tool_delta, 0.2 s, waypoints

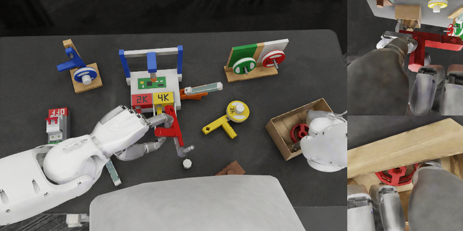R 391 819 261, 14 99 -10, -57 0 -82, 83, tips -52 -46 202, -50 -144 200, -16 -72 106, 1 -77 95, 21 -84 84. L -19 643 214, 69 69 23, 28 -54 80, 17, tips -42 82 195, -41 109 195, -17 71 106, 1 78 96, 18 81 87. Camera 840, 0 93 37, 100 0 0

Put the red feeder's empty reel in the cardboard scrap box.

R502500493500500500503t500499500i500501500 L500500500500500500483t500500500
